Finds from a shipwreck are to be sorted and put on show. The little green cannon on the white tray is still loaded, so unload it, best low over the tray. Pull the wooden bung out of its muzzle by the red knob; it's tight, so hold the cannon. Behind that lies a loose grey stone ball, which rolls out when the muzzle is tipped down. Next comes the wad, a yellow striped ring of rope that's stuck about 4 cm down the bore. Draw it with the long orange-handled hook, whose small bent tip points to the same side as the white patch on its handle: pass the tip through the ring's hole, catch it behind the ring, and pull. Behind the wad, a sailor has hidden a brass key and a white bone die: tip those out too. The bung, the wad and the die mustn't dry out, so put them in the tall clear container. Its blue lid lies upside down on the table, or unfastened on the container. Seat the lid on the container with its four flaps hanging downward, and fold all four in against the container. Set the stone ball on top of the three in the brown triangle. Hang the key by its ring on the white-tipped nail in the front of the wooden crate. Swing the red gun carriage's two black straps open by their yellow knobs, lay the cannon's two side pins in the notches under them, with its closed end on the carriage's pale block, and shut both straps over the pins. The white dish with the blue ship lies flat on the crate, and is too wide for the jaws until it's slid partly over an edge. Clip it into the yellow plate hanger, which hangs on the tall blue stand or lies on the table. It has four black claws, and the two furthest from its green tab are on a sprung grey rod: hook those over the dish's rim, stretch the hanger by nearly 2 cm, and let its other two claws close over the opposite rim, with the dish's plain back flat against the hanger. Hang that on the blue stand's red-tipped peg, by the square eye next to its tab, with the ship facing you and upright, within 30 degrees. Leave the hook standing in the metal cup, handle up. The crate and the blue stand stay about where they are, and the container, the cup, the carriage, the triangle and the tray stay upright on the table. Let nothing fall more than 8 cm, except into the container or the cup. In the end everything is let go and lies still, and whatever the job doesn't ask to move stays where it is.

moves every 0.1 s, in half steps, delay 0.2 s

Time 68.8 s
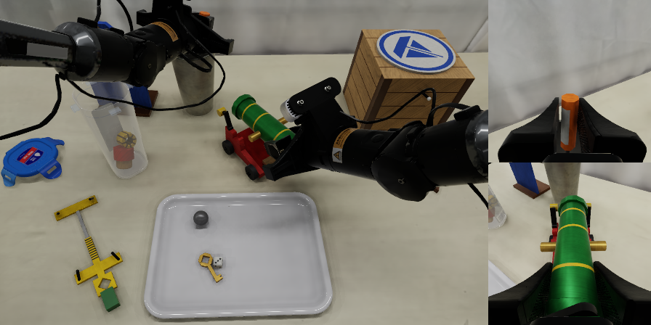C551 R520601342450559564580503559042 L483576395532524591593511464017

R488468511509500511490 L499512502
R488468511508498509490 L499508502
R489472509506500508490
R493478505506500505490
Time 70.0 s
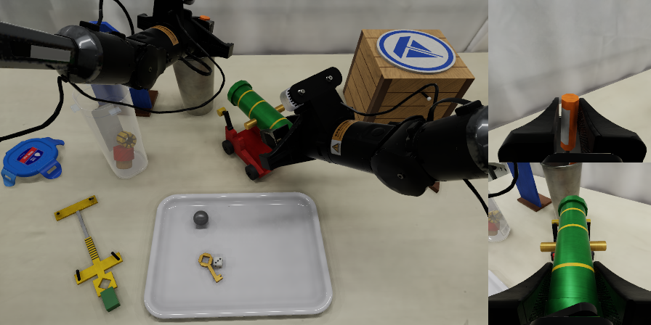C551 R519597344448553567580505559042 L483578395532526591593511464017

R495504506
R490508512499498502490
R478516526
R467526538499496502490
R468538534
R473546525
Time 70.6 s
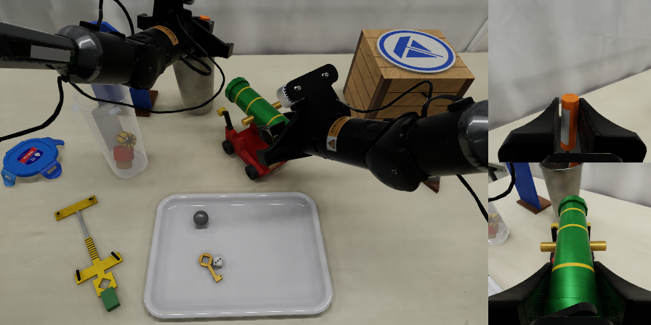C551 R517597347447552567580505560042 L483578395532525591593511464017

R484552513
R491554508
R496546505
R497538503
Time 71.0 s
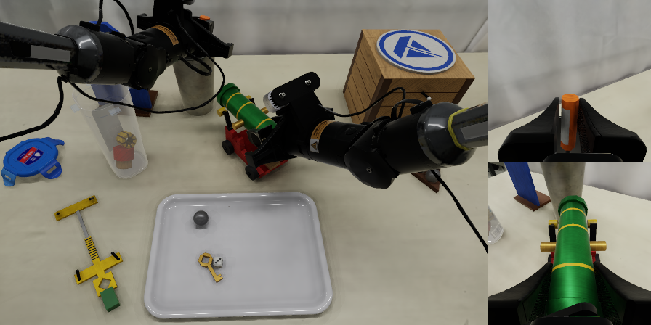C551 R513604351446553566579506561042 L483578395532525591593511464017

R499530502
R500526500
R498520499
R500516497
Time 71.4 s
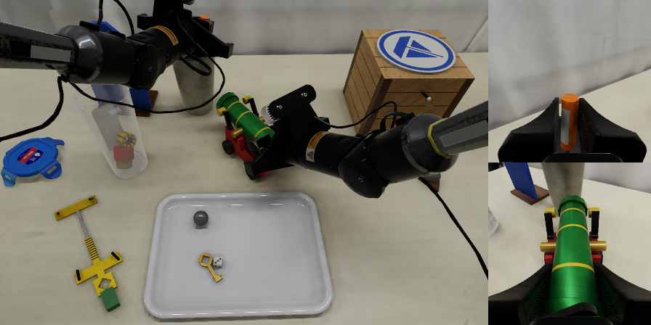C551 R513609351446552566579505561042 L483578395532525591593511464017

R500514497
R500514497
R500514497
R501514496
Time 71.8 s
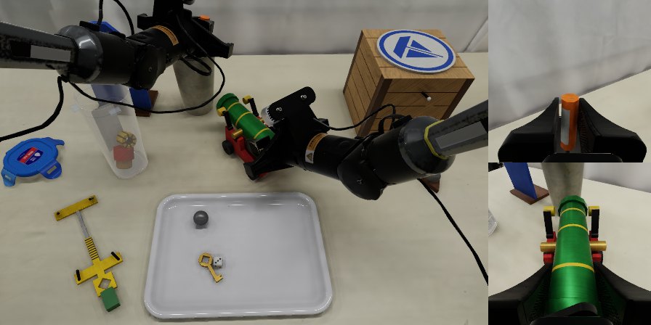C551 R513610351446552566579505561042 L483578395532525591593511464017

R500512497
R500508497
R500504497
hold
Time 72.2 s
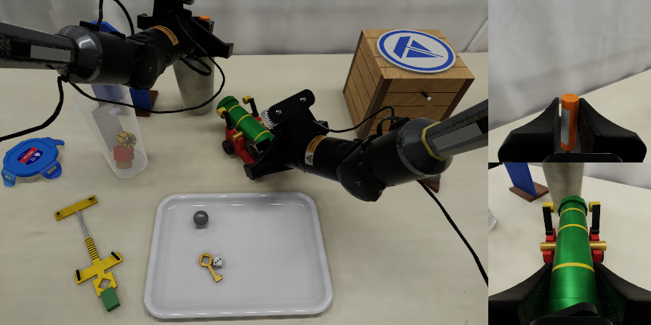C551 R513611351446553565579506561042 L483578395532525591593511464017

hold
L500498500500500500526
L500498500500500500526
L500500500500500500519
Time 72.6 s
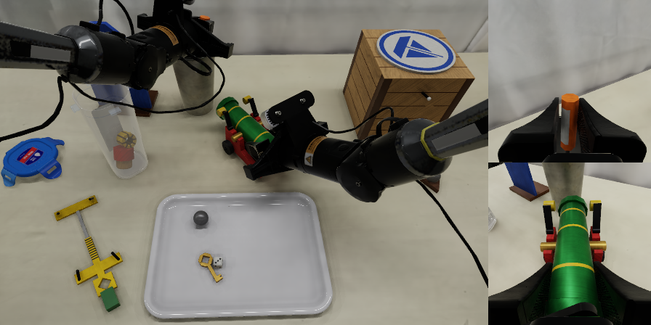C551 R513611351446553565579506561042 L483578395532525591593511464020

hold
L498496493
L496490486
L488476468
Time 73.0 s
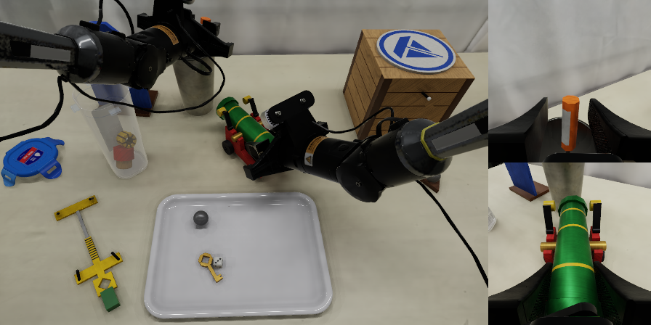C551 R513611351446553565579506561042 L483577395532525591593511464041

L482462453
L482460453
L483464459
L494480455491502498500
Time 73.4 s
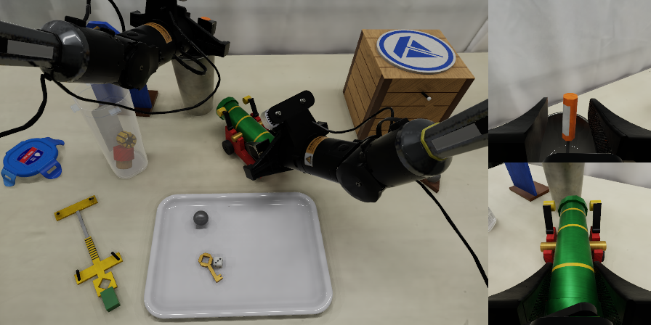C551 R513611351446553565579506561042 L481574390532525591593511464041

L505492449484502497500
L520504412470504495500
L534512378458506493500
L543522352448506492500
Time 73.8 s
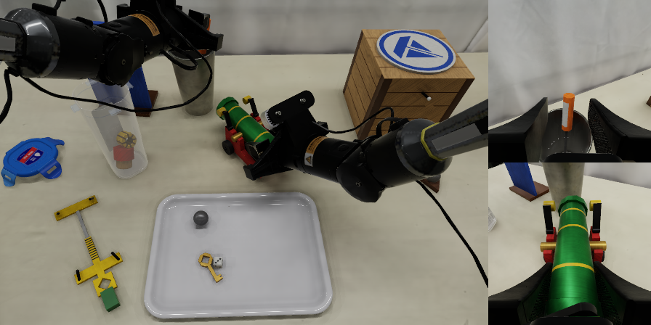C551 R513611351446553565579506561042 L480568382533529590593507463041

L541528342444504491500
L532544340441502494500
L524556341440500496500
L517574343436496503495
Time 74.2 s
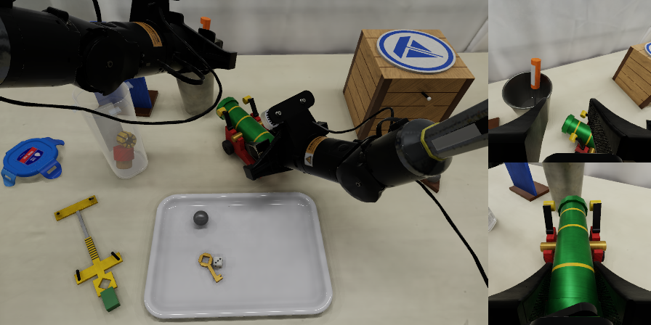C551 R513611351446553565579506561042 L486569361538547580591495460041

L511582343435494508495
R500500500500498500522 L503594349439494519500
R500500500500498500522 L498600353441496526500
R500500500500498500518 L494606357443496533500
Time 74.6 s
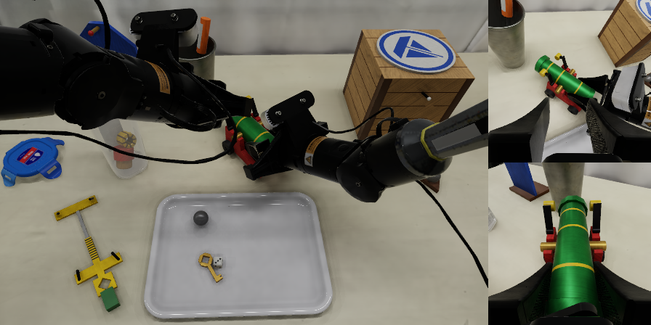C551 R513611351446552566579506561045 L490580333536574558592481467037

R503510497 L490610359446496538500
R508502491495500496500 L483612367449496543500
R515490486 L477612374453498549500
R522470477495502496500 L476584405465500541500
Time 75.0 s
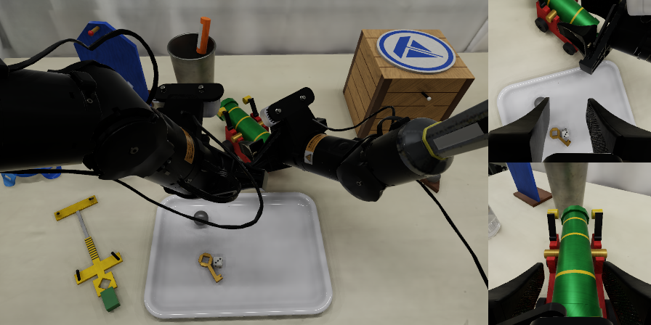C551 R512609351444550566578505562063 L492593314524590537595486472037

R529458470495502496500 L478556436477500530500
R530464471493502496500 L486528467488500516500
R527474475493502496500 L490512481494500510500
R516488500486508483521 L489508488496500507500
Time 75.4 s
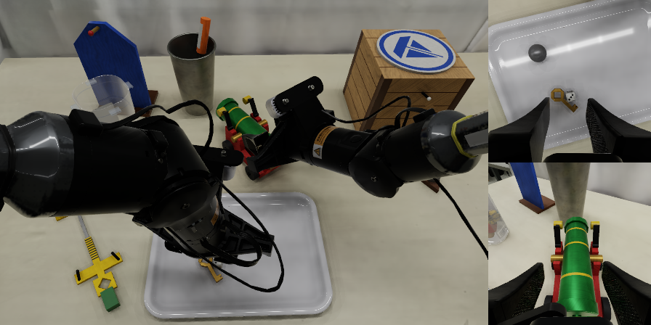C551 R514601349444549567578505562063 L490605300506598520597499474037

R503498524481512470521 L489506491496500507500
R478488553468516457515 L489508491496502507500
R480490538469508468506 L489508491496502507500
R472490545456504465500 L492506491498502506500
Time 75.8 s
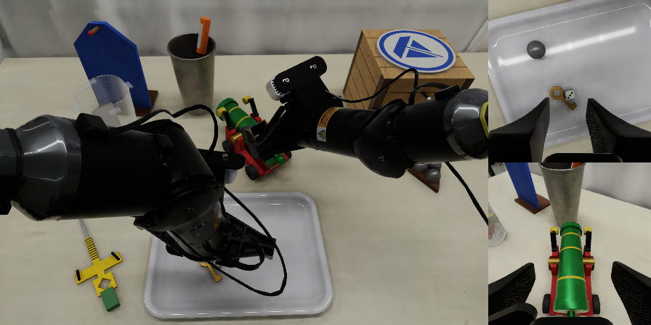C551 R515595350451557566580501559085 L490606300505598520597500475037

R470502529450496473500 L494504495
R467504519447492478500 L495502496
R486514501462494486500 L497502497
R499524492477496490500
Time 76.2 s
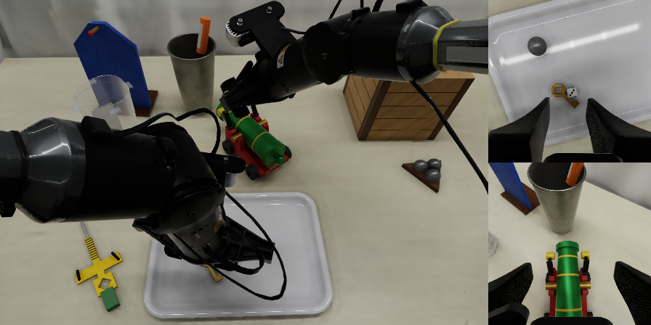C551 R507587360462576553581500559088 L489606299503598519597502474037

R508528491487500494500
R508524494491500495500
R508520497493500496500
R508520497493500496500
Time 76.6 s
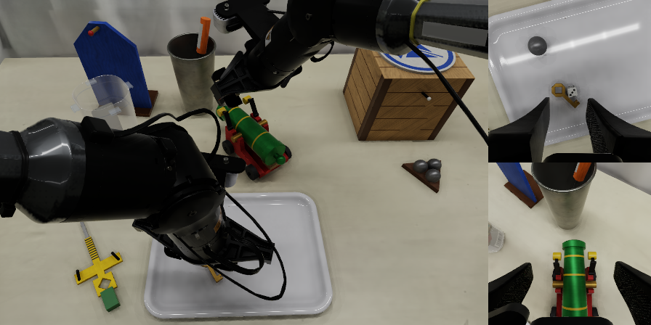C551 R506587359464581546580502560088 L489606299503598519597502474037

R505516497494500498500
R501508498
R500502500
hold
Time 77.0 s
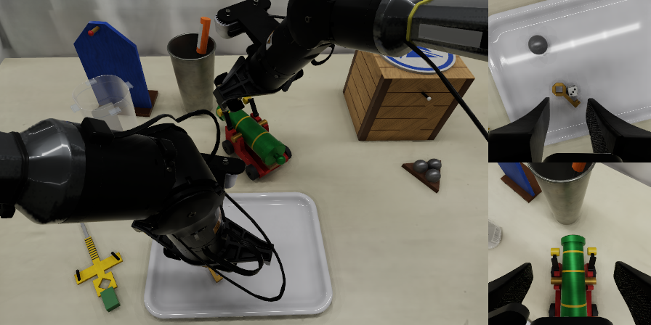C551 R507590359465583544580502560088 L489606299503598519597502474037

hold
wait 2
R496512505 L506510502498488499500
R492524512 L509520505498478499500
R485546524 L512536508498474499493
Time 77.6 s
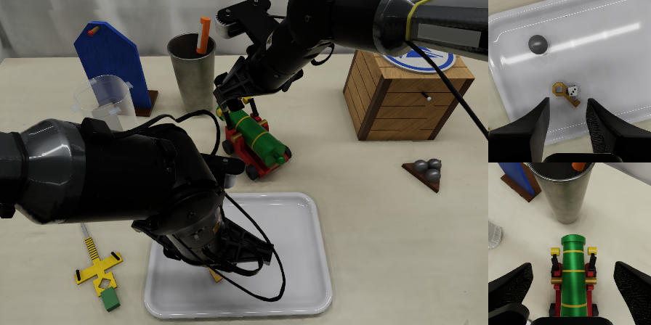C551 R507590359465583544580502560088 L489607299503598519597502475037

R476560534 L516544512501474498493
R473558537 L518540516503484497500
R474552536504502501500 L518532516504492495500
R479532527504502501494 L515516513502498494500
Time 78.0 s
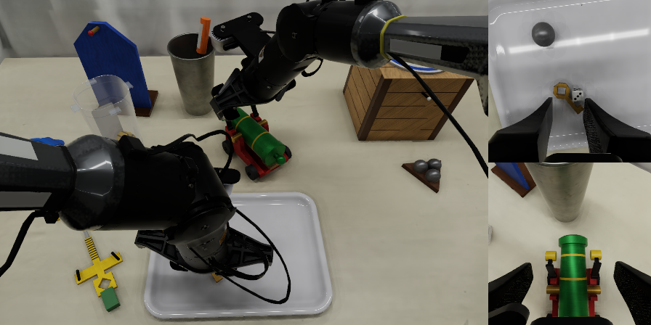C551 R505598362466584542580503560088 L488613298497599517599505488031

R484518518504502501494 L512506510
R488504511 L511500509502500494476
R491496508 L511500509502500494476
R492492506 L509502508501500496490
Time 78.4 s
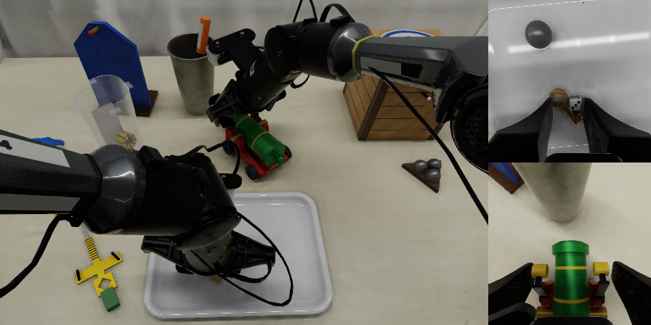C551 R503605365467584542581503559083 L489616299498598517599504490024

R493492505 L506502505
R493494505 L505502504
R495496503 L506502502
R495496503 L506502502
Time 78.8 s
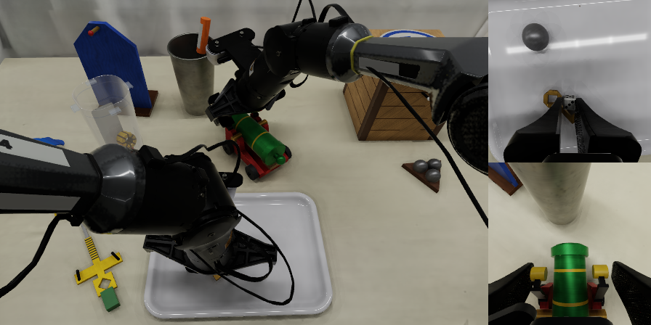C551 R503605366467584542581503559083 L490616299499598518599503489012

R496496502 L503502503
L503500503
L502500501
hold
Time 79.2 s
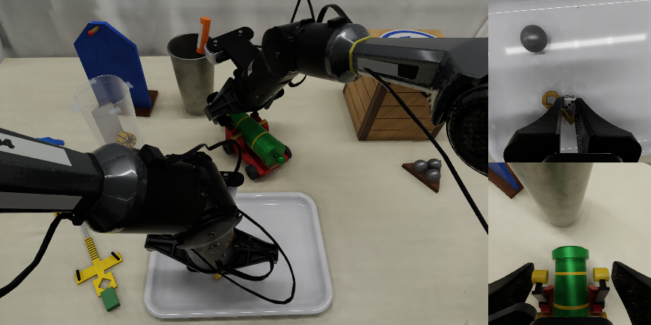C551 R502605366466583544581502559083 L490616300499598518599503489012

hold
L500490500
L500478500
R500498500502500501479 L500466500
R500498500502500501479 L498454499
R504492495500500500491 L489442509504500498490
R507486492499500502493 L480434520507500495490
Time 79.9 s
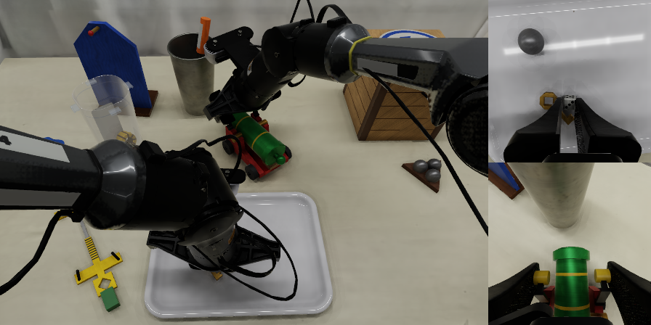C551 R502605366466583544581502559071 L491615300501598518599502489012

R510480485499500502493 L465408541513500488490
R513476479499500502493 L453382557518500482490
R517478475 L440368567523502483490
R518480473 L431368567526502485490
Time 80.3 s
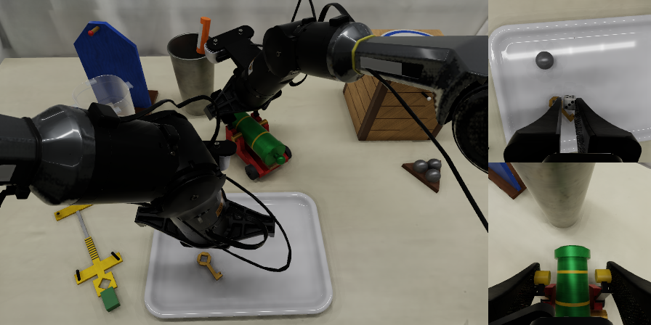C551 R503603365466583544580501560070 L489603306506597524599496489012

R519486472 L425372572528504489490
R520490470 L423376577528504492490
R520496470 L415388583527504499490
R522500471497504503490 L408400585524506505490
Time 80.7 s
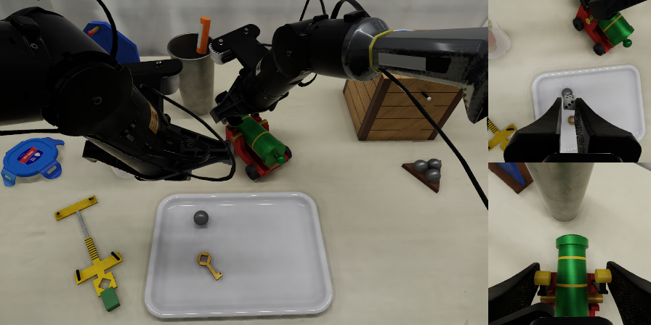C551 R505601362466583545579500561071 L478584319515591538599489488012

R521506473496504502490 L397424588518508513490
R521512473495504503490 L389442589514510517490
R518514476496504505490 L399474577507510519490
R515516479 L412502562501510517490
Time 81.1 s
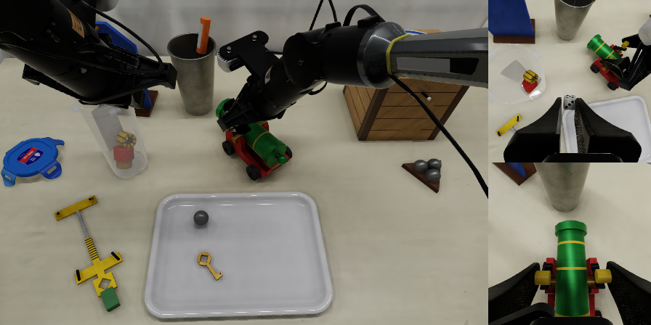C551 R508602357466583544579500561071 L460568339513585551599495484012

R512510486 L446518532498508511490
R508504491 L474524512498506506490
R504506495 L496512502
R503508497 L500504497
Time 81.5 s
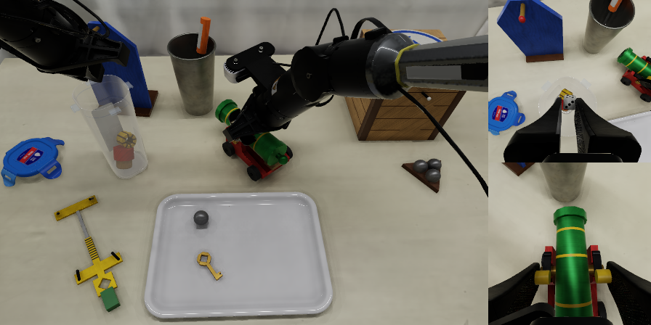C551 R510604355466583544580500561070 L448570347508586551598503479012

R503512497 L502498494
R501516498 L501496493
R503514500 L501496493
R503512500 L501496493
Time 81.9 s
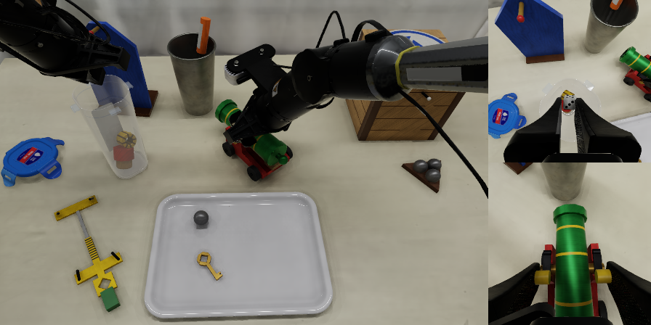C551 R510605355466583544580501561070 L448571348508586551598503479012

R502512501499502502516 L501496493
R502510501499502502516 L500494494
R502510501499502502510 L501494496
R503508500 L500496497
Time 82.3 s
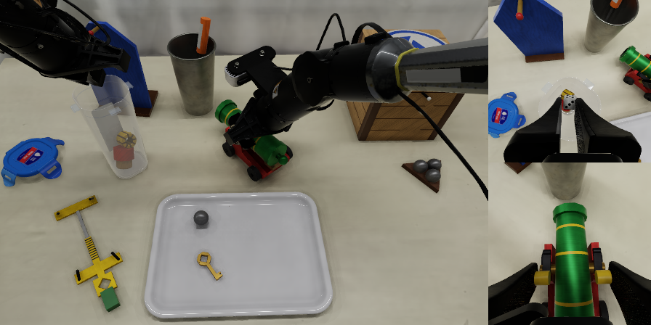C551 R510606355465583544580501560080 L448572348508586550598503479012

R504508498
R504506498
R504504498
hold
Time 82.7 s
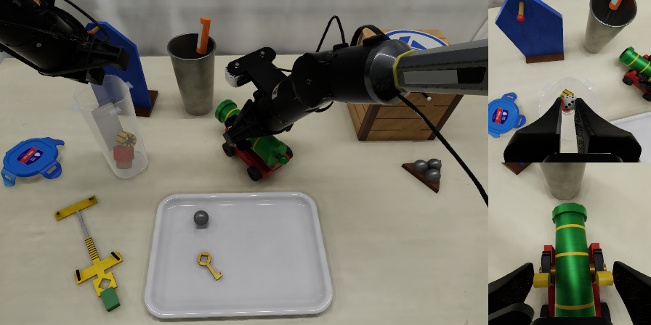C551 R510606355465582544580502560085 L448571347508586551598503479012

R504496495
R505490494
R513468482
R521446473
